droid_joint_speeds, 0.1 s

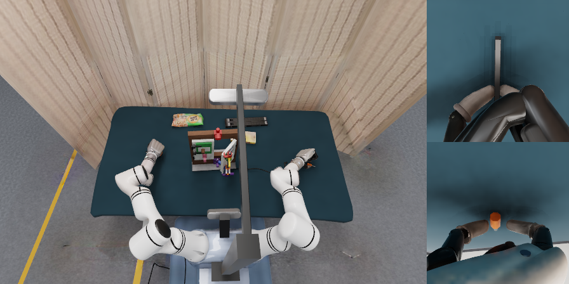R joints 71 -108 -44 -40 55 47 -67, 453 -523 14, -23 -60 -76, 93 -36 0, 24, tips 14 95 119, 4 119 150, -8 78 94, -25 82 77, -43 76 77. L joints -62 -90 26 -52 -139 -43 206, 527 371 16, -3 8 -100, 93 -37 -5, 5, tips 15 98 109, 43 105 136, 34 75 79, 51 74 70, 61 80 51. Camera -129 49 1255, 51 -2 -86, -2 -100 0

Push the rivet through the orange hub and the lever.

[-0.02, -0.02, 0.00, 0.05, 0.01, -0.01, -0.02, 0.80, 0.000, 0.000, 0.000, 0.000, 0.000, 0.000, 0.000, 0.000, 0.000, 0.000, 0.000, 0.000, 0.000, 0.000, 0.000, -0.07, 0.11, -0.01, -0.20, -0.07, -0.05, 0.08, 1.00, 0.000, 0.000, 0.000, 0.000, 0.000, 0.000, 0.000, 0.000, 0.000, 0.000, 0.000, 0.000, 0.000, 0.000, 0.000]
